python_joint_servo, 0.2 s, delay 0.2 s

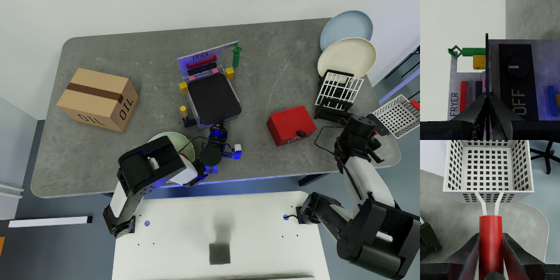R joints -24 63 23 5 34 23, 232 -515 117, 37 -79 -50, -90 -43 2, 22. L joints -62 124 43 79 -44 88, 326 -37 110, 95 -30 -2, -3 -1 -100, 3. Camera -38 14 801, 38 -1 -92, -5 -100 -2
right.servo_j([-0.426, 1.096, 0.399, 0.083, 0.587, 0.393])
right.gripper.move(0.022)
left.servo_j([-1.078, 2.157, 0.746, 1.379, -0.766, 1.533])
left.gripper.move(0.003)

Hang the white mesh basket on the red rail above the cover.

right.servo_j([-0.425, 1.097, 0.403, 0.102, 0.585, 0.396])
right.gripper.move(0.000)
left.servo_j([-1.043, 2.198, 0.761, 1.428, -0.731, 1.552])
left.gripper.move(0.000)
